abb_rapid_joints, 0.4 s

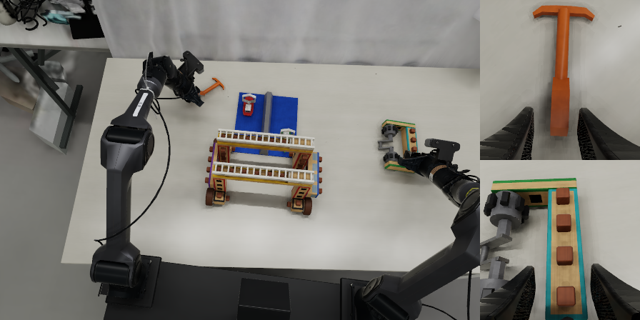R joints -33 120 -56 -76 -28 53, 428 -465 44, 72 7 -69, 0 -100 -10, 44. L joints -1 145 -122 -18 54 50, 568 238 44, 32 -25 -92, -66 -75 -3, 35. Camera -38 35 950, 39 3 -92, 11 -99 2
T_ROB_R: MoveAbsJ [-33.3,120.3,-56.4,-76.2,-27.8,52.7], vmax, fine, tool0;
T_ROB_R: g_MoveTo 43.9;
T_ROB_L: MoveAbsJ [-0.9,145.2,-121.7,-18.2,54.1,49.6], vmax, fine, tool0;
T_ROB_L: g_MoveTo 35.3;

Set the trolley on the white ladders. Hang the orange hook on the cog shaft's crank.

T_ROB_R: MoveAbsJ [-32.0,123.1,-58.7,-73.8,-26.9,50.7], vmax, fine, tool0;
T_ROB_R: g_MoveTo 43.6;
T_ROB_L: MoveAbsJ [-1.4,147.4,-123.4,-18.6,53.3,49.6], vmax, fine, tool0;
T_ROB_L: g_MoveTo 34.7;
